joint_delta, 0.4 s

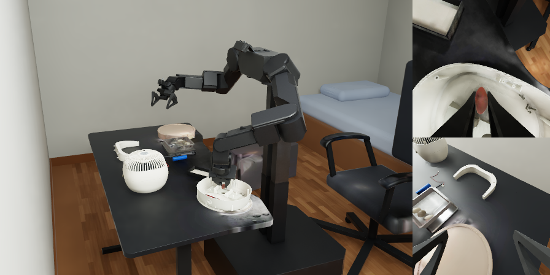R joints 8 56 -17 -89 -62 50 46, 374 -428 174, 61 50 -61, 63 -77 1, 99. L joints 51 -61 -75 91 -20 -70 27, 311 326 37, -22 -38 -90, -86 51 -1, 17. Camera 908 1746 802, -32 -88 -34, -94 35 0

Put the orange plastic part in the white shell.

R500500500500500500500499 L500501497497498503506515
